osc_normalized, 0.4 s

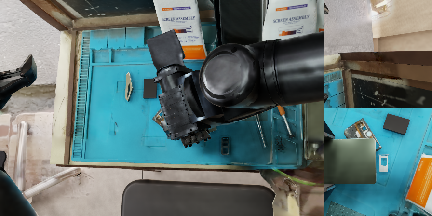R 242 -99 41, 0 4 -100, 33 -94 -4, 68. L 359 234 150, 81 -9 -57, -11 -99 -1, 107. Camera 145 -197 726, 18 23 -96, 3 -97 -23

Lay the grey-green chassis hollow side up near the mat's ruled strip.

[-0.007, 0.037, 0.055, 0.180, 0.025, -0.027, -0.07, -0.031, -0.063, 0.003, -0.156, 0.102, -0.079, -1.00]
